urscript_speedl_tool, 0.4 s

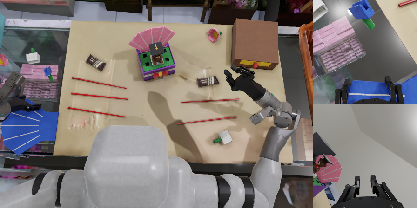R 235 806 373, -77 -42 47, 57 -79 24, 22. L -509 1024 340, 23 86 45, 89 0 -45, 70. Camera 1040, -1 95 31, 100 1 0

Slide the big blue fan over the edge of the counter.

speedl(in_tool([0.000, 0.000, 0.000, 0.00, 0.00, 0.00]), a=5) # right
rq_move(173) # right
speedl(in_tool([-0.050, 0.017, -0.028, 0.00, 0.00, 0.00]), a=5) # left
rq_move(7) # left
